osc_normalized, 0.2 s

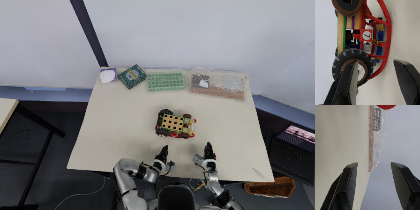R 325 -210 92, 98 0 -22, 22 -1 98, 40. L 298 21 79, 87 -40 -27, -31 -5 -95, 42. Camera 71 60 1021, 48 2 -88, 4 -100 0

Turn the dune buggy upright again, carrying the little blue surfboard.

[0.000, 0.001, -0.005, 0.000, 0.000, 0.000, 0.02, 0.084, -0.078, -0.040, 0.085, -0.144, 0.042, -0.05]
